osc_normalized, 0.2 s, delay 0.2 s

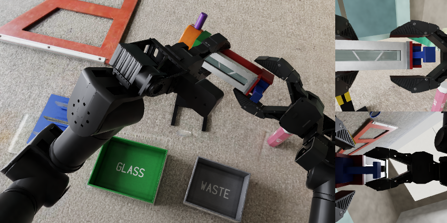R 508 -97 265, 44 90 5, 44 -27 86, 80. L 537 -27 274, 73 -48 -49, -42 26 -87, 52. Camera 157 -5 761, 40 10 -91, 25 -97 0

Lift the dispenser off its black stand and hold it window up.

[0.001, -0.003, -0.004, 0.000, 0.009, 0.001, 0.30, 0.001, 0.001, 0.002, 0.000, 0.000, 0.000, 0.29]
